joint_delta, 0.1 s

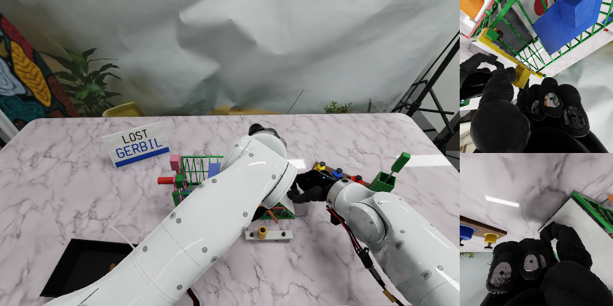R joints -73 -62 67 -69 -59 -14 11, 547 -192 38, 4 59 -80, -100 8 1, 17, tips 3 -134 194, -3 -167 192, 4 -124 128, 12 -119 122, 28 -129 114. L joints 58 -98 -47 -73 100 10 -46, 544 -107 166, 2 -24 -97, 100 5 1, 15, tips -20 142 182, -24 168 181, -11 135 117, 3 131 110, 8 131 91. Camera 160 -9 615, 69 1 -73, 2 -100 1

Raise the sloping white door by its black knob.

R500538488407456550588483t500500500 L500500500500500500500489t500500500
